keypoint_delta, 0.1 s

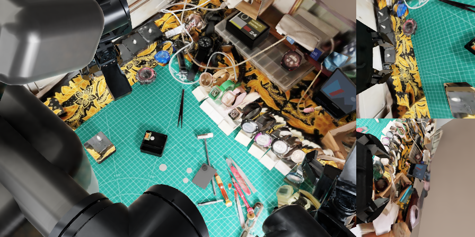R 337 858 338, 36 57 74, 89 2 -45, 107. L -199 956 639, -14 96 24, -88 -1 -47, 67. Camera 1011, 0 89 46, 100 0 0

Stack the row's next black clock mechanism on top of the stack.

L499501509497500498506500502
